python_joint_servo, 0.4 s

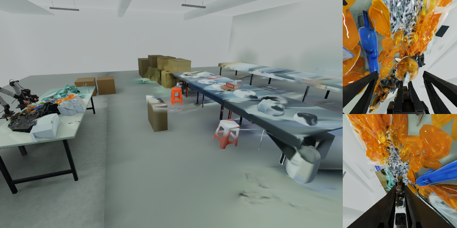R joints 27 75 32 11 4 107, 339 -70 141, 79 32 -53, -57 4 -82, 16. L joints -37 79 34 13 -3 -105, 320 3 140, 72 -47 -52, 55 -8 83, 90. Camera 1726 -3287 1052, 27 88 -39, 95 -30 0
right.servo_j([0.471, 1.306, 0.550, 0.192, 0.076, 1.870])
right.gripper.move(0.016)
left.servo_j([-0.642, 1.378, 0.598, 0.234, -0.056, -1.837])
left.gripper.move(0.090)

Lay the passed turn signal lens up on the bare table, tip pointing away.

right.gripper.move(0.000)
left.servo_j([-0.668, 1.487, 0.659, 0.324, -0.087, -1.866])
